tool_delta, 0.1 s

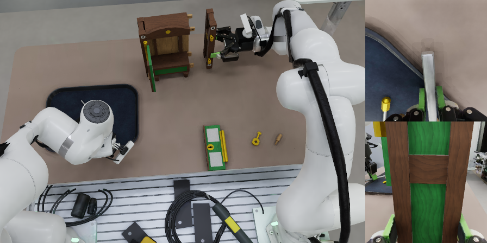R 82 1035 800, -99 0 -16, -16 -1 99, 73. L -311 1126 448, -22 97 12, -51 -1 -86, 12. Camera 1156, -1 90 43, 100 1 0

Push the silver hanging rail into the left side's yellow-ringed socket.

R500500500500500500460 L499499485499498500488
